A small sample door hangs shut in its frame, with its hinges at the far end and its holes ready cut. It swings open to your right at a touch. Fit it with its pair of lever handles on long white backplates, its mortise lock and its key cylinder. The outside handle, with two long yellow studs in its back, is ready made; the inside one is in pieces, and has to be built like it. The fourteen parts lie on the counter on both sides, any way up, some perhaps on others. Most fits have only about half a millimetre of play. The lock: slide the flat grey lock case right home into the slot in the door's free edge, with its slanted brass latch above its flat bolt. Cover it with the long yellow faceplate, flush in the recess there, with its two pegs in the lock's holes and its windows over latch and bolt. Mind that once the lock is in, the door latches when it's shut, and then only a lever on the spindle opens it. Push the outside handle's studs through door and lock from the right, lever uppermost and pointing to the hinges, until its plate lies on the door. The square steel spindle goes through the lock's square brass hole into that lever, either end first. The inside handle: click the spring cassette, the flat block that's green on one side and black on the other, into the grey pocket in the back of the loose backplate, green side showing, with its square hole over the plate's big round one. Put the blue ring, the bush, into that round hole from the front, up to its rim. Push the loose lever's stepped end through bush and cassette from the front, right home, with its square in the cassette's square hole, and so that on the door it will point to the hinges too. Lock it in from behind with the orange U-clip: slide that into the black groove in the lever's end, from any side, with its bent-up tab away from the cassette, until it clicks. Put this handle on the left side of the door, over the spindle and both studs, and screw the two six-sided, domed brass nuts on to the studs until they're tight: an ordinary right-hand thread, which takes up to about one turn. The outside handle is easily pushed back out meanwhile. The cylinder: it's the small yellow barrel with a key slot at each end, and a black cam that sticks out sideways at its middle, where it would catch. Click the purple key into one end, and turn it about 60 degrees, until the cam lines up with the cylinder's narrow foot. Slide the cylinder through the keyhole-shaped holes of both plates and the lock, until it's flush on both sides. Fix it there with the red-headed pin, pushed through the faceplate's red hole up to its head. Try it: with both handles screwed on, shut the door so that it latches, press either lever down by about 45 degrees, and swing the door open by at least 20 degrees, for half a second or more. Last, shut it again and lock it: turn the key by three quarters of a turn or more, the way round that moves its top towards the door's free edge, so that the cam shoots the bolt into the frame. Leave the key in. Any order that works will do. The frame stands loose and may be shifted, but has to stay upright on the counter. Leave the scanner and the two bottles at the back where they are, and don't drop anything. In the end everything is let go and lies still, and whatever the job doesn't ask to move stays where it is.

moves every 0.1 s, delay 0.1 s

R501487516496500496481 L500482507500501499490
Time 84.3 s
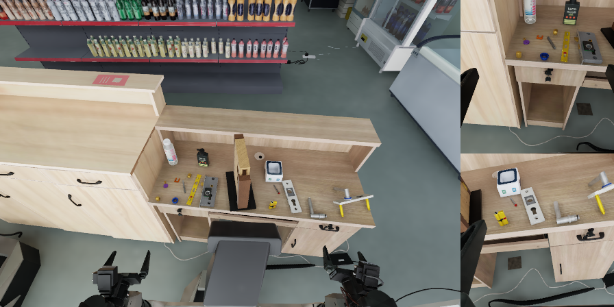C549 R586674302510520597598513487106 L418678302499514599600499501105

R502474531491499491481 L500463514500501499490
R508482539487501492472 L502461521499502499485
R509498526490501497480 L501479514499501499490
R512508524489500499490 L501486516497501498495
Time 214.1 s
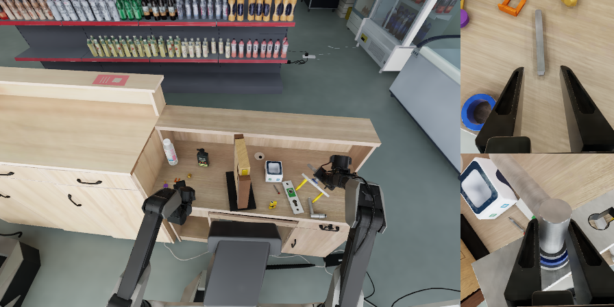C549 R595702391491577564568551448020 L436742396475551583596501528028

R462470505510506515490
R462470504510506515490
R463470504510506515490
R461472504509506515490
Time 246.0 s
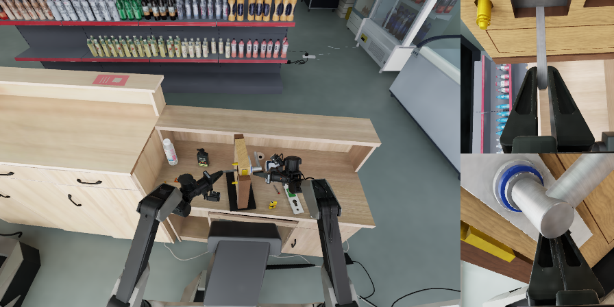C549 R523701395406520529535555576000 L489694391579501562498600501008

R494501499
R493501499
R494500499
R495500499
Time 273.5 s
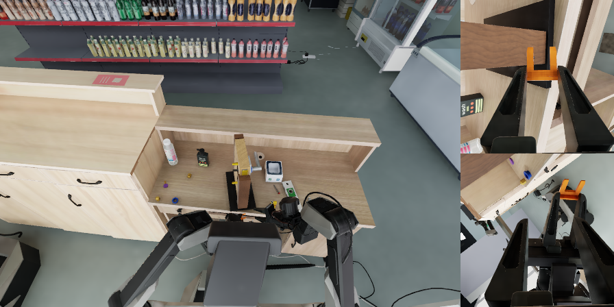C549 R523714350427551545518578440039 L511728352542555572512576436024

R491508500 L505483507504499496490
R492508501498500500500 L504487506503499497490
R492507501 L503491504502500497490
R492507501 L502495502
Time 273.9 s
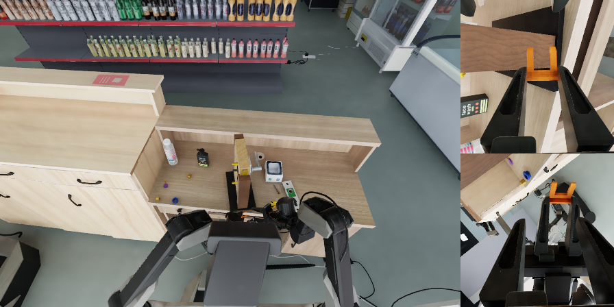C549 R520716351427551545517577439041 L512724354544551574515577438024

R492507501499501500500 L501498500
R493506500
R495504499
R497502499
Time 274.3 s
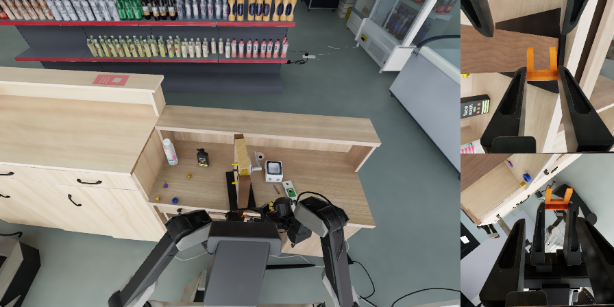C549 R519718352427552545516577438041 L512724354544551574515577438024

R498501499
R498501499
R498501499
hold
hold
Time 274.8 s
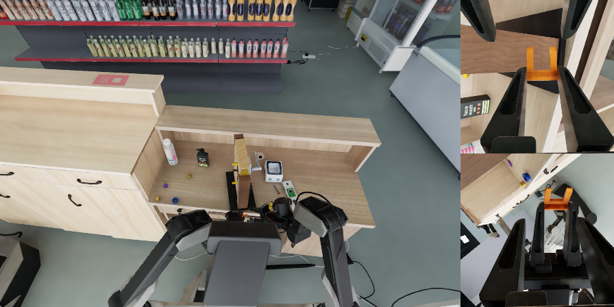C549 R518718352427552545516577438041 L512723354544550574515577438024

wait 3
R497504501499500500500
R495507502
R495508502
R497505501
R497505501498500500500
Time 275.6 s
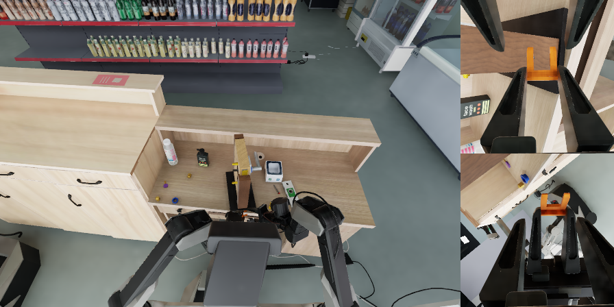C549 R517720352427552544516576437041 L512723354544550574515577438024

R497505501
R496507501
R496508500499500499500
R497505500
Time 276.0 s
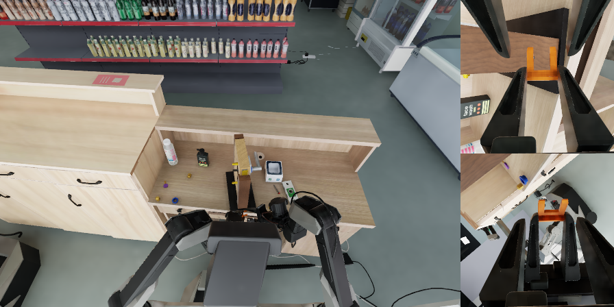C549 R515722353427553544516575436041 L512723354544550574515577438024

R499502499
hold
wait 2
R498502502
R496504503
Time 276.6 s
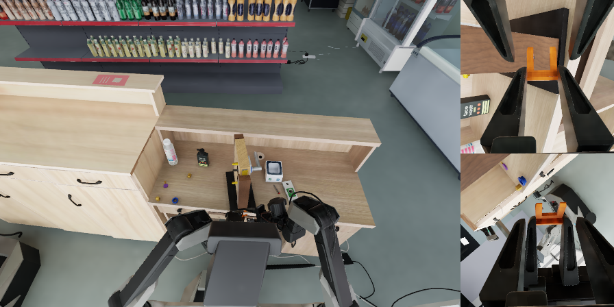C549 R515722353427553544517575436041 L512723354544550574515577438024

R495504504501501500500
R495505503
R494505503501501499500
R495504503
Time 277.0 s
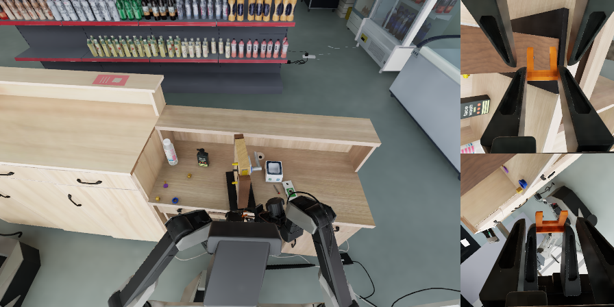C549 R513724355429553546516576437041 L512723354544550574515577438024

R496502501
hold
R500500501500501500481
R500500501500501500481
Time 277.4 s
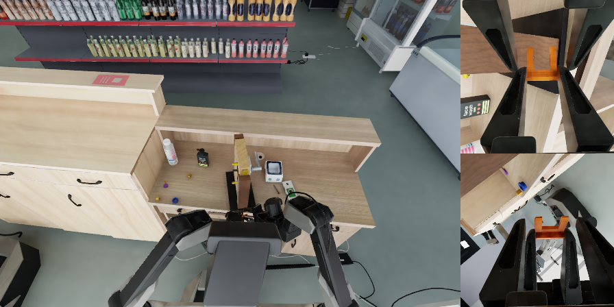C549 R513725355430554546516576437033 L512723354544550574515577438024

R499500499500499501489
hold
hold
hold
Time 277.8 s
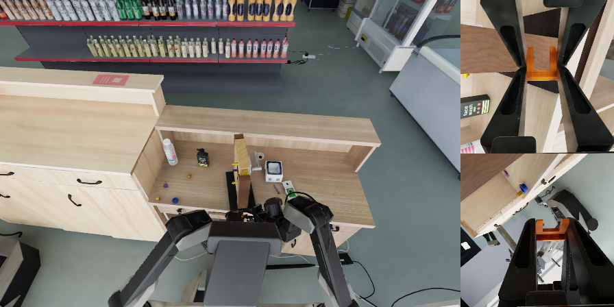C549 R513725356429553546516576437025 L512724354544551574515577438024

R499500499500500500476
R500499500500500500476
R500499500500500500477
R499499500500500500477
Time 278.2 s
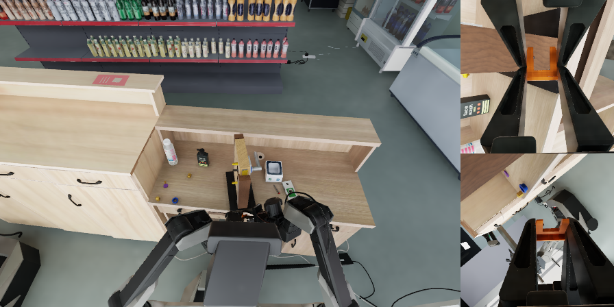C549 R513725356429553546516576437024 L512724354544551574515577438024

R500500500500500500477
hold
hold
hold
hold
L500500500500500500506
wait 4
L500500500500500500515
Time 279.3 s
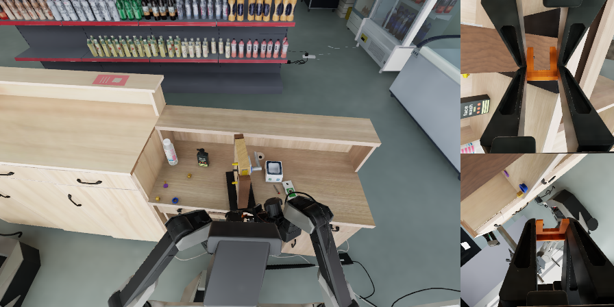C549 R513725356429553546516576437024 L512724354544551574515577438024

L500500500500500500515
L500501500500500501509
hold
hold
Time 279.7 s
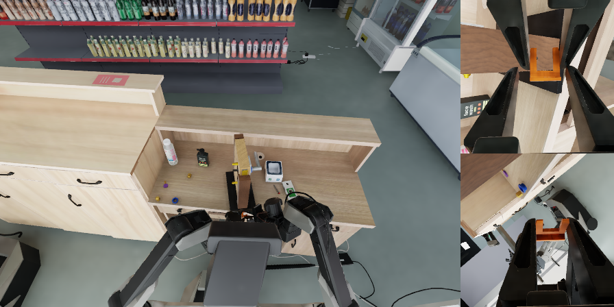C549 R513725355429554546516576436024 L512723354544550575516578439038

hold
L495494493500500500500
L491488485500499499500
L481483482498497497500
L476481480497496495500
L481488488498497497500
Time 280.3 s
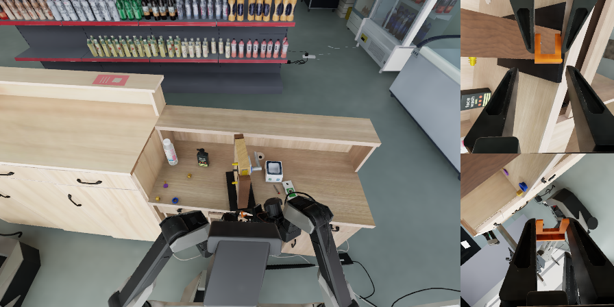C549 R512725355429553546516576437024 L506717349543550575521576438038

R516501502497504500490 L480492497497495497500
R530503504494508501490 L475493502495492494500
R539503507493511501490 L472490504495492493500
R540502508493512501490 L469491505495491493500
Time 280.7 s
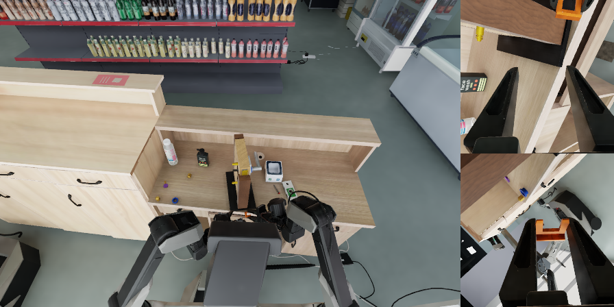C549 R522726356433556548508571430024 L498713349541550576533569436038

R540502508493512501490 L469491503495491493500
R538503507493511501490 L472491502495492494500
R539503506493511501490 L472490503495492493500
R540504506493511501490 L470490503495491492500
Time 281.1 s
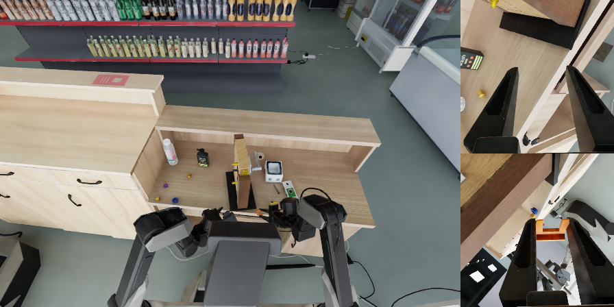C549 R534727358438559552498565424024 L489709350538551577546562436038

R539503507493511501490 L470491503495491493500
R539503508493511501490 L471491503495491494500
R540502508494511501490 L471490503495491493500
R538501508494511501490 L472490503495492493500
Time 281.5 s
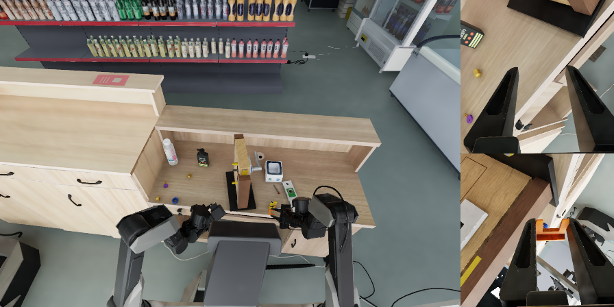C549 R549729359444563553486556419024 L478705353535553578560551438038

R539501509494512502490 L471490503495492493500
R540501509494512502490 L470490503495491492500
R539503508494511501490 L471490503495491493500
R539502508494511501490 L471490503495491493500
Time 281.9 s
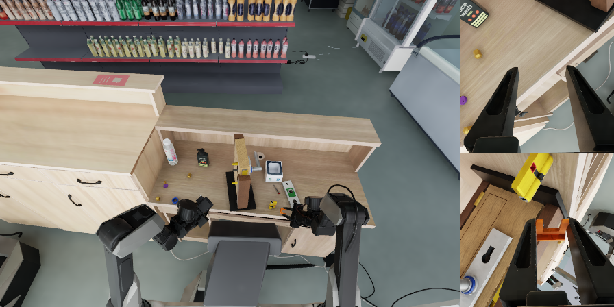C549 R563731361450567555473548417024 L468701355532555577571540442038

R540502508494511501490 L471488504495491492500
R539502508495511501490 L472488505496491493500
R539502508494511501490 L472487505496490493500
R540504507493512501490 L472487504496490492500
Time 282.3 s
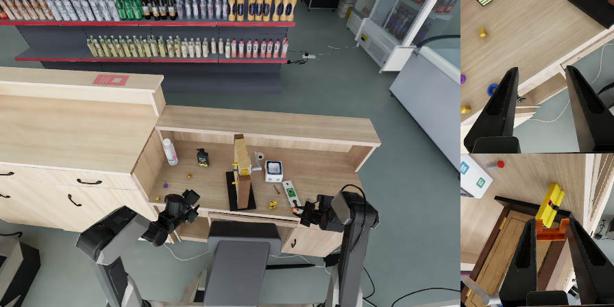C549 R576732362456572555461540417024 L458697356529558576581528449038

R539504507494511501490 L472488504496491492500
R539505506493511501490 L472489504496491493500
R540506506493511501490 L470488505496491493500
R539505506493511501490 L472488505496491493500
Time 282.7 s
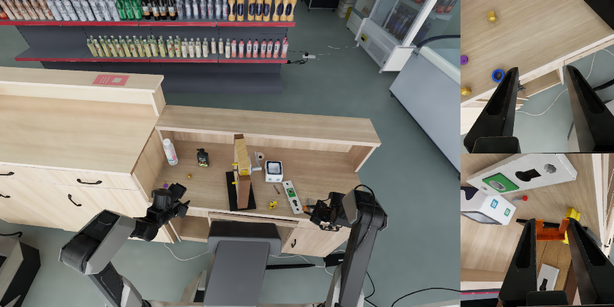C549 R591733364463576554449532420024 L448693358527560575589515457038

R539506505493512501490 L471488504496490492500
R540506506493512501490 L471488503496491492500
R539506505493511501490 L471488504496491493500
R539508504493513502490 L482493503498494496500
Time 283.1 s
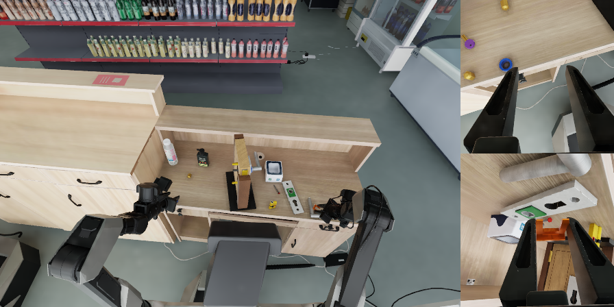C549 R604734366468580551437523426024 L437688360524562574594503467038

R540511503492515502490 L493497501
R528510501494510501490 L499501498
R524511500495510502490
R525513499493514504490
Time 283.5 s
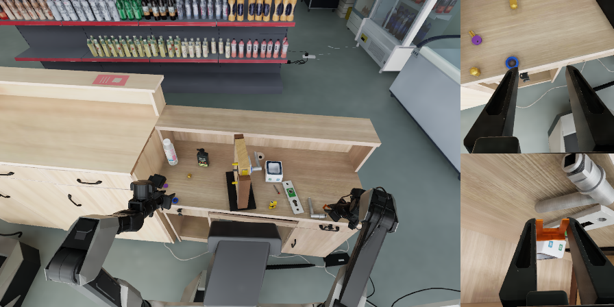C549 R615737367474583549426515435024 L435687361523562575595502469038

R520511499495510503490
R518511499496509502490
R517511498495510503490
R518511498495510503490
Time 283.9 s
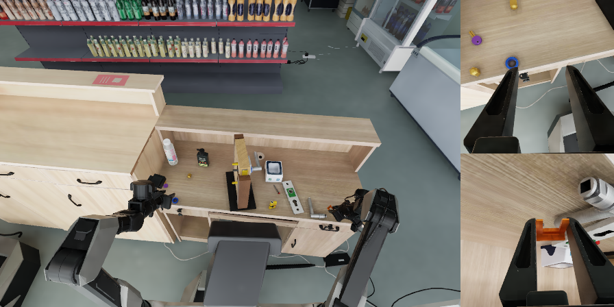C549 R623741367477585547415507447024 L435687361523562575595502469038

R512508498497506502490
R510507498497505501490
R509507498497506501490
R510507499497506501490
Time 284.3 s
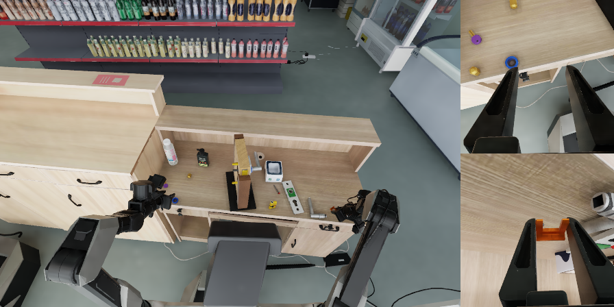C549 R626743367479586546412504453024 L435687361523562575595502469038

R509506498497505501490
R509506498498505501490
R509506498498505502490
R509506498498505501490
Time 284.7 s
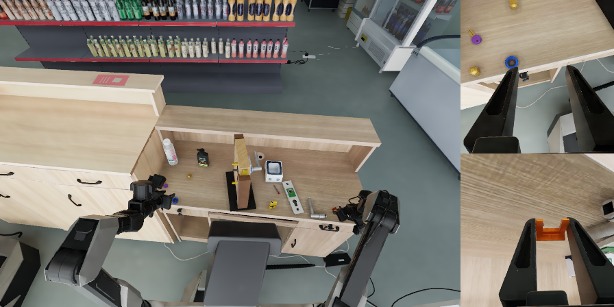C549 R629745367480587545409501458024 L435687361523562575595502469038

R506504499498503501490
R503502499
R503501499
R502501499
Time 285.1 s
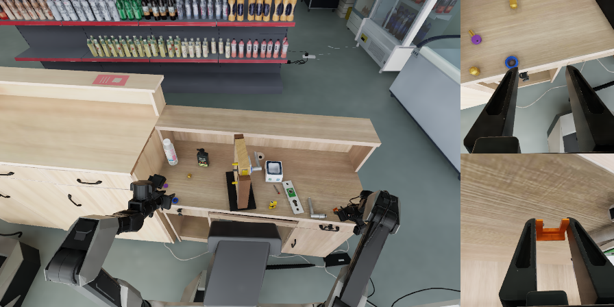C549 R630745367480587545408500460024 L435687361523562575595502469038

R502501499
R502502499
R502501499
hold
hold
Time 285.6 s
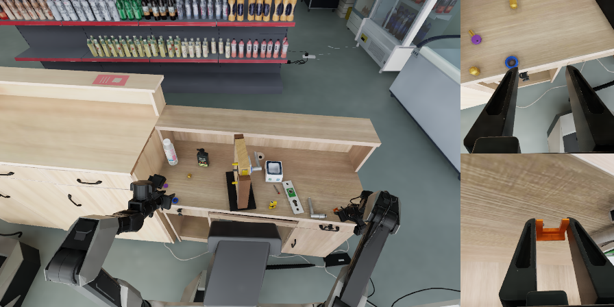C549 R630745366480587544408499460024 L435687361523562575595502469038

hold
R499505499
R499508498
R498510497499500499490
R498510497
R498506498
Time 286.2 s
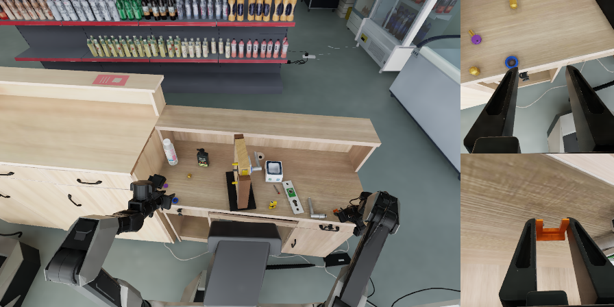C549 R630748366481588544408500461024 L435687361523562575595502469038

R498506499
R498506499
R498507499
R498507499
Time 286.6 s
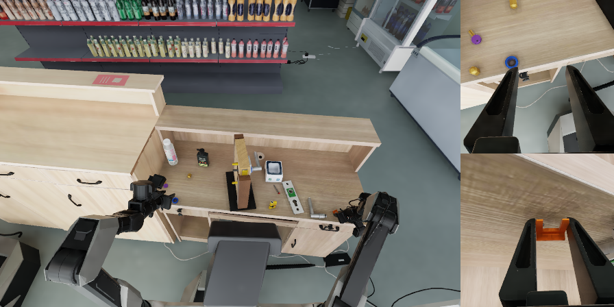C549 R631750366481588544408500461024 L435687361523562575595502469038

R498505499
R498503500
R498501500
R498501500
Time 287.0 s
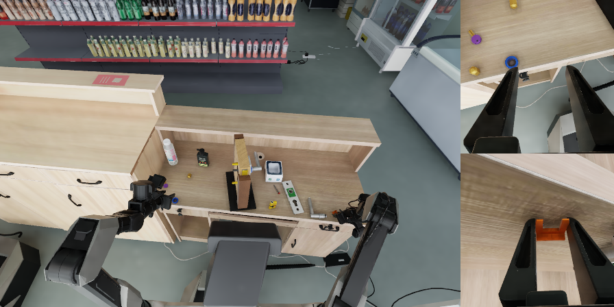C549 R631751366481588544408500461025 L435687361523562575595502469038

R498501500
hold
R498501500
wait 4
R499501499500500500507 L497513506499495500500
L495527511498491500500
L495538512496490500500
